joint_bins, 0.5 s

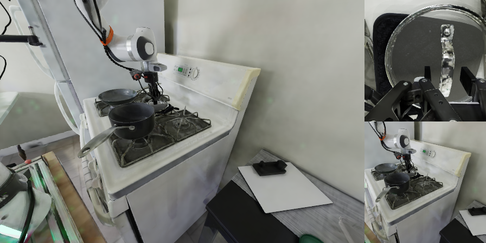R joints 1 23 14 -112 -14 134 51, 598 138 54, 1 -7 -100, 47 88 -6, 45. Camera 151 -411 353, 68 51 -53, 62 -78 5

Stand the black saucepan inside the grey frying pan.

129 128 126 128 129 128 128 129
